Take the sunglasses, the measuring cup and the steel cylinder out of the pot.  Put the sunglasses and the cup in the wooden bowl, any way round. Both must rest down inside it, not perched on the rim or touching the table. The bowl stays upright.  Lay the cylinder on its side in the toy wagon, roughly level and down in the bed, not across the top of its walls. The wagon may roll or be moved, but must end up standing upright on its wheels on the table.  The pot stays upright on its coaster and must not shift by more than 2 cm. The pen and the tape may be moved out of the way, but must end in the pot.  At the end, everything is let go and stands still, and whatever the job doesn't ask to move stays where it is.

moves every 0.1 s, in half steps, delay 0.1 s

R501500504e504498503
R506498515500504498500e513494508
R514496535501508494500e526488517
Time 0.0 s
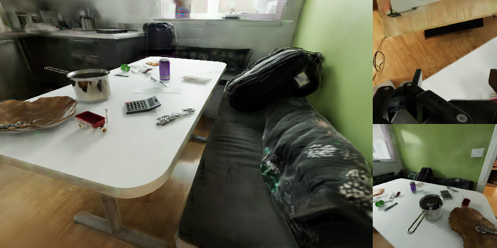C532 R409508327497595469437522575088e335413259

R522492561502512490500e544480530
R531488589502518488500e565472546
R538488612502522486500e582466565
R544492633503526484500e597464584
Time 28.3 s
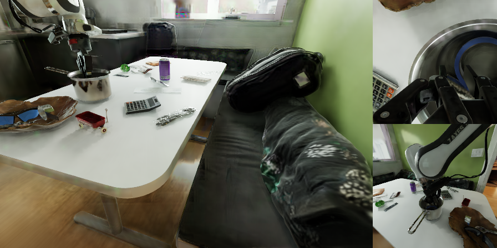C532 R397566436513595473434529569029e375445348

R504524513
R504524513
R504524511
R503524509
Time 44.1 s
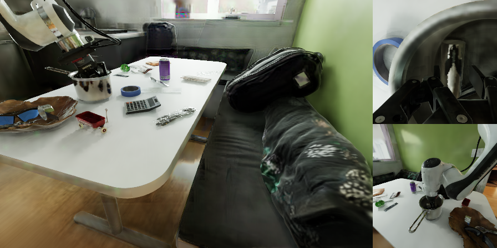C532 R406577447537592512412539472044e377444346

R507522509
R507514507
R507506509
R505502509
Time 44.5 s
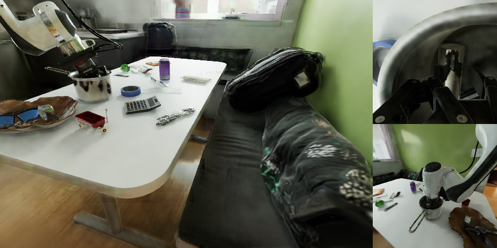C532 R406580446536592512412538471044e378446347

R505500509
R505500509
R505500509500500498460
R505500509500500498460
R503502505498500500460
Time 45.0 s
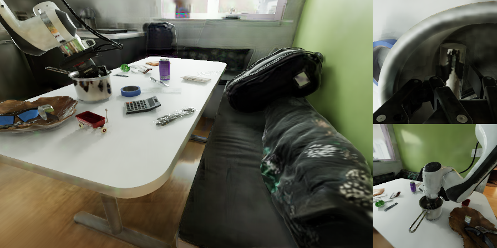C532 R406580447537592513413539471036e378446347

R502504500498502502469
R493488493495502507469
R484472487491502515469
R471442479485502526490
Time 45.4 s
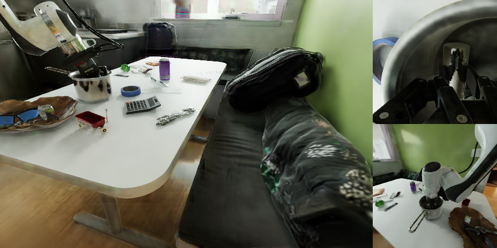C532 R406580447536592513412538471032e378446347

R464414474482500533490
R464378472481498537490
R467356468481496539490
R477350457486486532490
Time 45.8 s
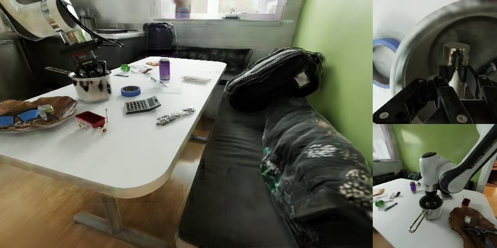C532 R403572446522597506407523472032e383442343

R487352447493476527490
R501392423497468518490
R510428396498464512490
R514458383497466506490
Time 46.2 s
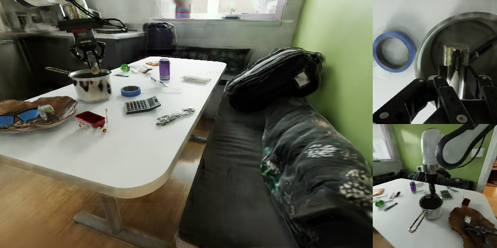C532 R404553444510599506407511464032e386433334

R513478378497468506490
R511486378497468506490
R509488376497468504490
R504486395499474504490
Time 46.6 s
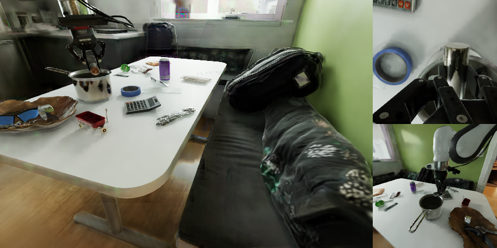C532 R409552430507600505413509451032e387426326

R506488395497476504490
R506490393497474504490
R511494388497472504490
R508492404500476502490
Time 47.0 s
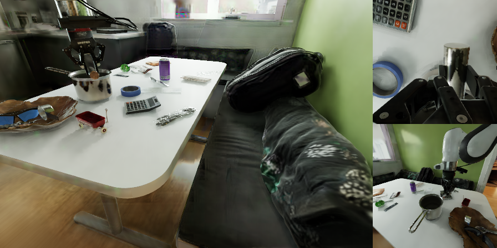C532 R412553417505600503419506442032e387422319

R509494402500476502490
R509498400500474502490
R510500392498472502490
R508498404498476502490
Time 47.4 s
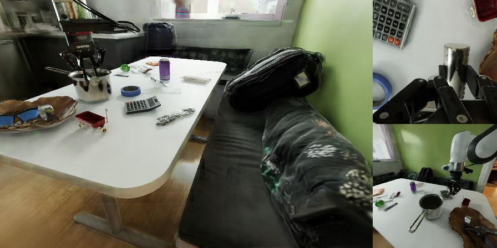C532 R416555406504600502426504433032e386419314

R508502404498476502490
R509506402500474502490
R511510400500472502490
R507508410500476502490
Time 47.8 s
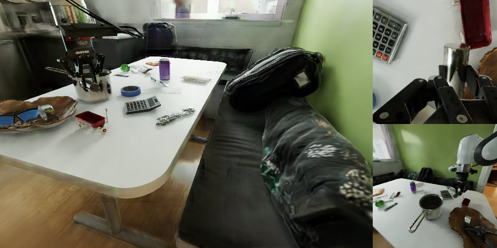C532 R420558394502600501433502426032e385416310

R505512422500478502490
R501514435500480502490
R499514445502482502490
R498512453502484500490
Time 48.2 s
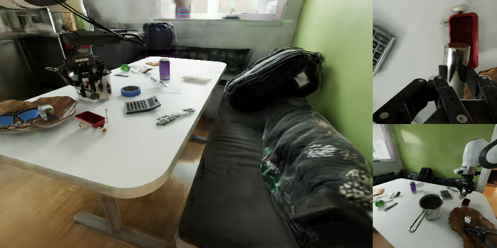C532 R422561384501600499440500420032e385416308

R499510459502488500490
R498508465502488500490
R500506467502490500490
R501508470502490500490
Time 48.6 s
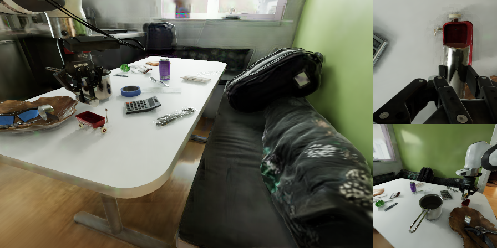C532 R423564381500600499444500417032e386416307

R503508470502490500490
R503510470502490500490
R500508476502492500490
R499504480502492500490
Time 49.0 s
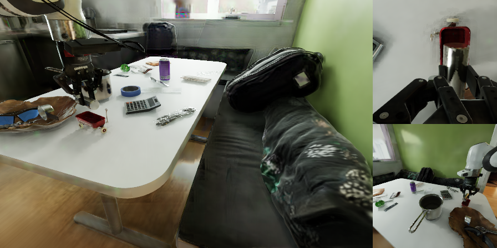C532 R423565378500600500446499416032e387416307

R499500484500494500490
R498498486
R498498486
R498498486
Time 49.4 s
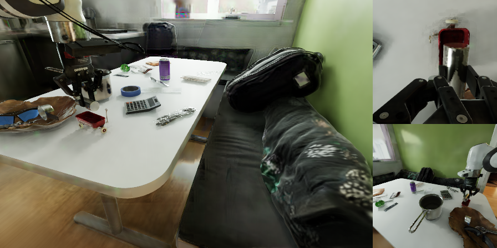C532 R423566378499600500447499415032e387416307

R498498487
R498496489
R499494494
R499492496
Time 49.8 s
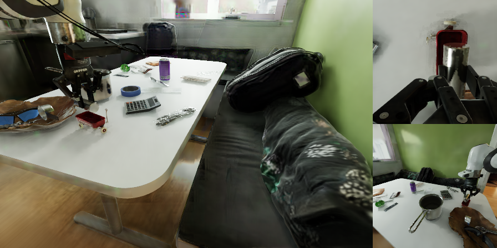C532 R423566376499600499449499414032e387416307

R498492498
R498494500
R498496500
hold
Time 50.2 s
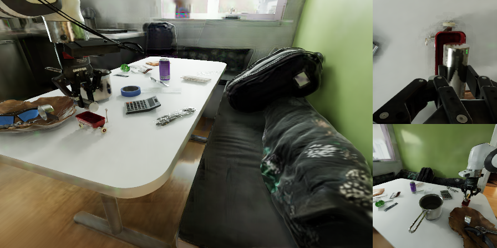C532 R423566376500600500449500414032e386415306

hold
R497502504
R497502504
R497502504
R497502504
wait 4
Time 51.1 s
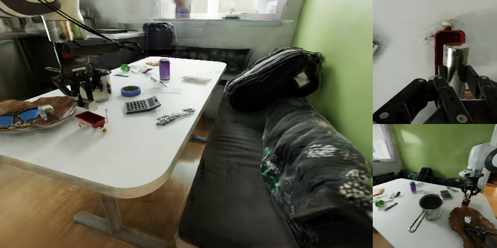C532 R423565376500600500449500414032e386415306

R503516505502500498490
R507532509505498497490
R507548505
R506560499500498498490
R505560495498498500490
R505552495498500502490
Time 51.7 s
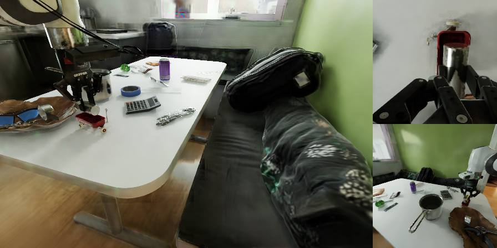C532 R423570376500600502451502413032e389417308

R506536499
R508522501
R511512504
R511508506
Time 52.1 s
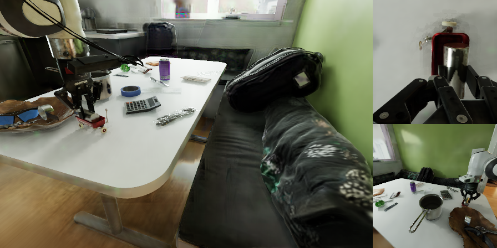C532 R422575375498600501451500413032e393419309

R511506506498502498514
R511506506498502498511
R510506504498502498511
R508506499496500499500
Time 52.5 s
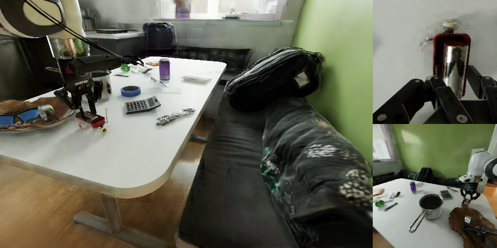C532 R423575375499600501451501413040e393419309

R503480496
R499452494
R498426512493500503489
R498404526493498503489
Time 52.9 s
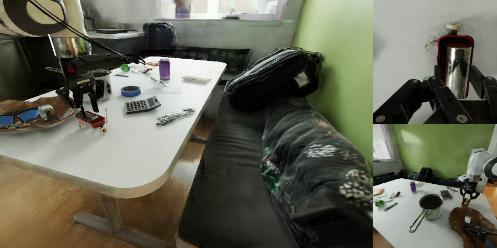C532 R424573376499600501450500413041e392419309

R501414551494494501493
R503434567494494501500
R502458571493494503500
R501478579495496503500
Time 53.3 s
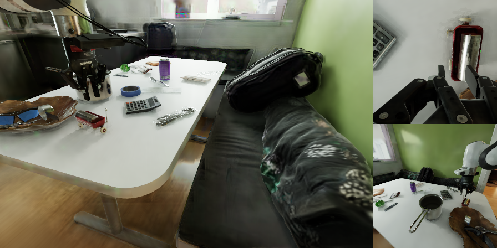C532 R425562385501600499451500413033e388417308

R501492587497496504500
R504502594
R505506576
R509510579
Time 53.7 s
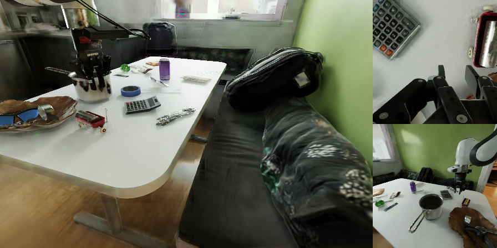C532 R426559397501600500453501411033e390419312

R510512581495498503500
R513512591
R512514597497498504500
R511518601
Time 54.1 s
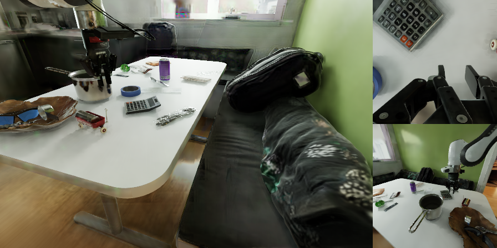C532 R427559410501600500454501411033e395425318

R513520602497498504500
R511518577
R511520577497498504500
R512522581
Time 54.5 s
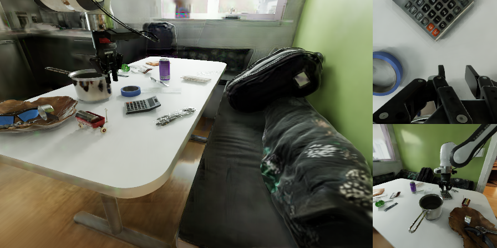C532 R428561423500600501456501410033e399433326

R512522585498498502500
R509520575
R508526562
R508528550498498502500
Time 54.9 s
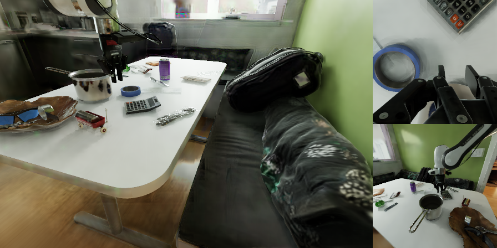C532 R429564434500600502457502410033e401441332

R509528540
R508526534
R507520528
R504516523
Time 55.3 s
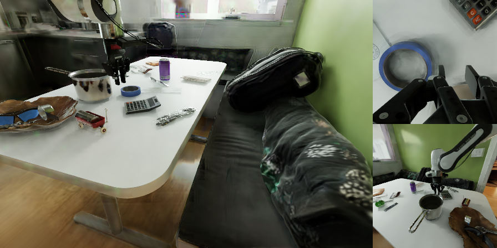C532 R430568440500600502457502410033e402447336

R505512519
R503510517
R503510517
R504508515496498501500
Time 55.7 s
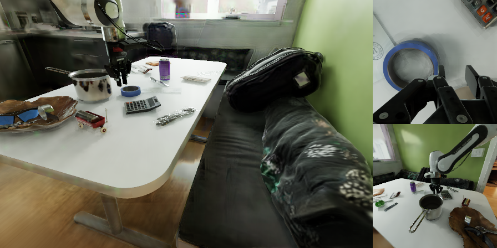C532 R430571443500600502457502410033e403451338

R502506511
R503502507
hold
hold
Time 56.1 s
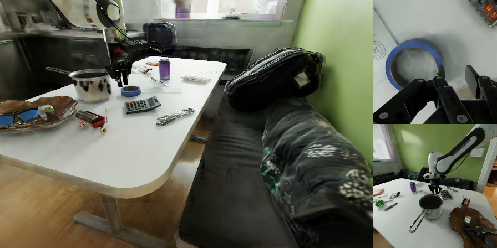C532 R430572444500600502457502410033e403453340

R502496498
R500496498
hold
hold
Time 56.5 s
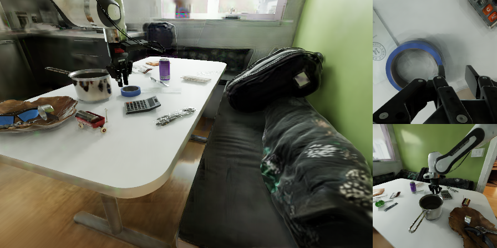C532 R430572444500600501457501410033e403453340

hold
hold
hold
hold
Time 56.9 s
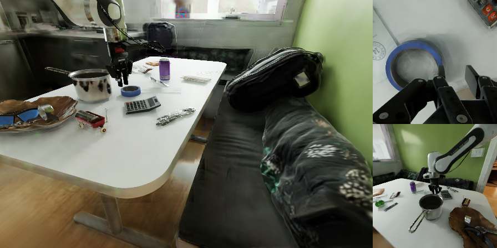C532 R430572444500600500458500409033e403454340

hold
hold
R492500521
R483500542498500502500
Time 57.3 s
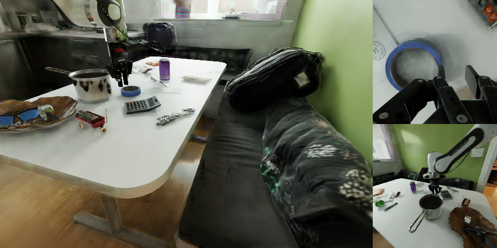C532 R430572444500600500458500409033e402454341

R486516548500500500500
R492534549504500501500
R499550532
R507560517
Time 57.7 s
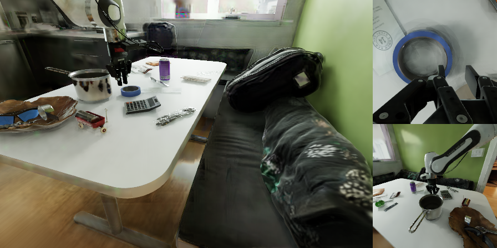C532 R428573450500600500459500409033e401458344

R510556512
R508548512
R506540513
R504532513503500496500
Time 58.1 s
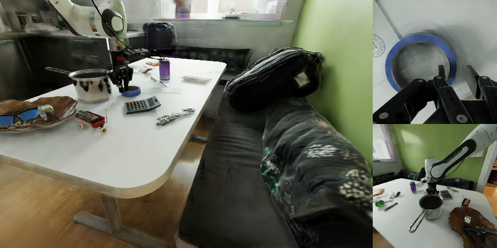C532 R428581449498600499458498409033e402464346

R503522509
R503512507
R503504505
R505500507
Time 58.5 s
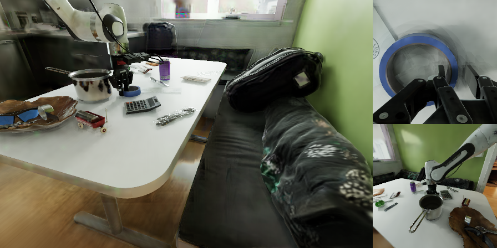C532 R428585449498600498459498409033e402466346

R505500507
R505500507
R505500507505502497468
R503500505505502497468
R500500500502502498471
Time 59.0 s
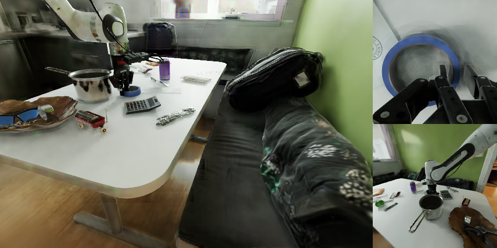C532 R428584450499600499459499409024e402466346

R497502493500502500481
R495474491498502502489
R494448489496502501489
R491406484493498503489
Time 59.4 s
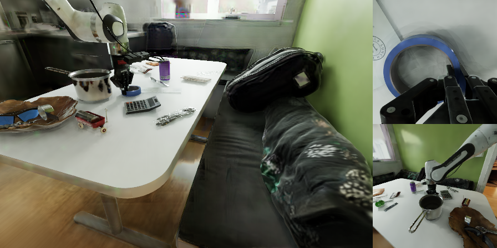C532 R429584451500600501459500409011e402466346

R486372477489496504490
R477344470485494506490
R470330464485492507490
R458328462486490510490
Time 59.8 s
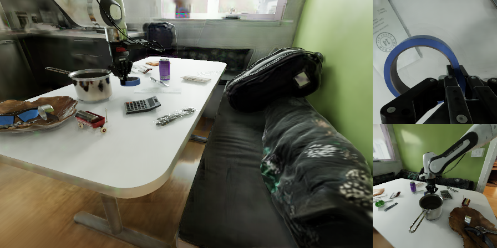C532 R429569451501600497460498409011e400459344

R448332461486490512490
R431344456487488514490
R415356453487488514490
R404390459494488511490
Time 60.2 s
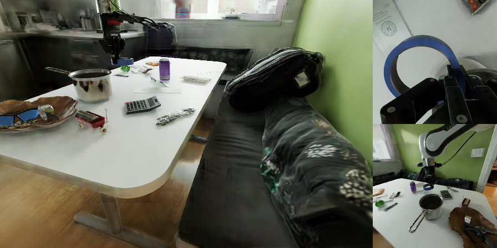C532 R423546448500600492463493408011e396448341

R397420464499488508490
R402446467501490506490
R408484458499492506490
R412514455497494506490
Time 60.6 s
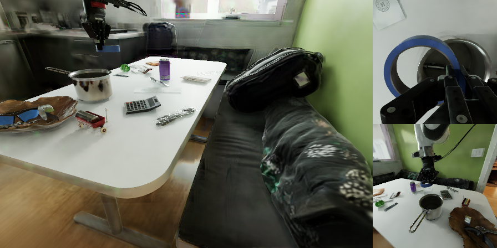C532 R410534447499600492468492406011e392440337

R415534451495496505490
R424554457495496505490
R437566463495496505490
R449568469495496503490
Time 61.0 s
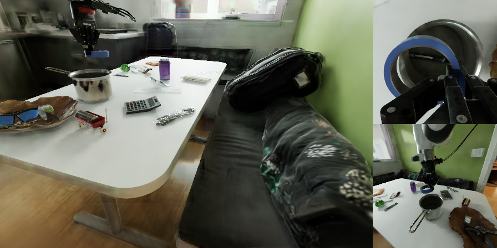C532 R400541442498599490472490405011e390437336

R464576474
R479584482495500503490
R488576488
R495580493
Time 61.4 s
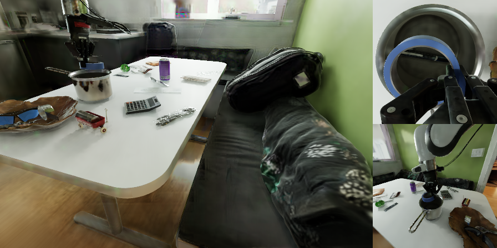C532 R395552439496599488473487404011e391439337

R496576497
R494572499
R494548499
R494540501
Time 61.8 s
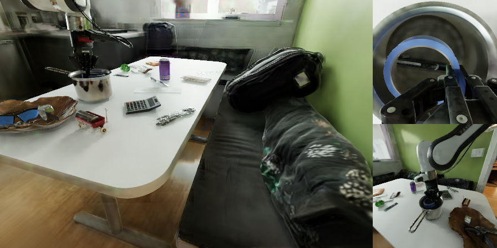C532 R395564437496599487473486405011e393443340

R496530501
R498528502
R498526502
R497524504
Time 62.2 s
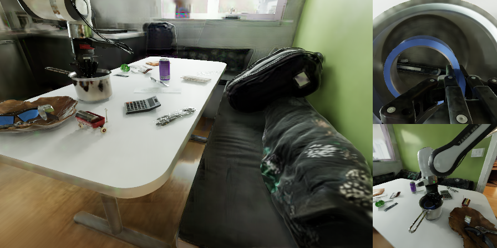C532 R394570437496599487473486405011e393446341

R495520503
R495518503
R497516506
R497516506
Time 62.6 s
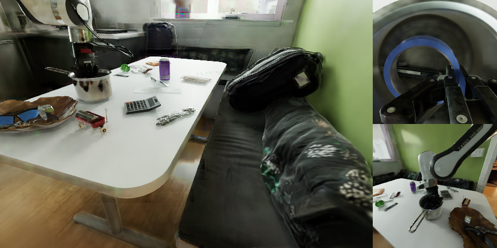C532 R394574437495599487473486405011e394448342

R499510506
R499506506
R499500506
R499498508
